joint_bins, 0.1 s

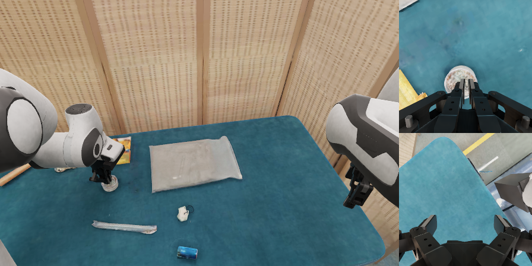R joints -17 -41 -9 -153 -8 112 52, 290 -402 300, -3 -1 -100, -89 45 2, 85. L joints 15 18 -10 -135 6 152 62, 509 296 59, 0 0 -100, -96 29 1, 7. Camera -53 -23 832, 72 -2 -70, -2 -100 1

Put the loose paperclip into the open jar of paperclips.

128 128 128 128 128 128 128 255 128 128 128 128 128 128 128 1
